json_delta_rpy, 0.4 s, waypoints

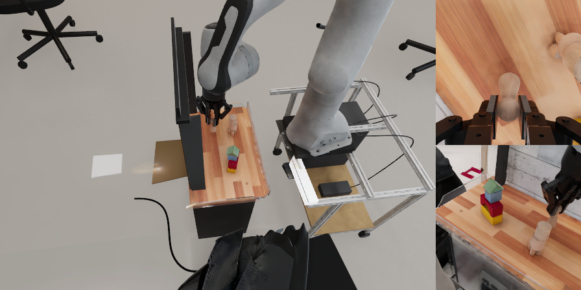R 326 -79 85, 7 17 -98, -88 47 2, 18. Camera 396 537 819, -8 -57 -82, -99 14 1

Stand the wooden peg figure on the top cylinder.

{"arm": {"position": {"x": -12.4, "y": -0.5, "z": 71.3}, "rotation": {"roll": -1.1, "pitch": -0.3, "yaw": 27.4}, "grip": 0.00}}
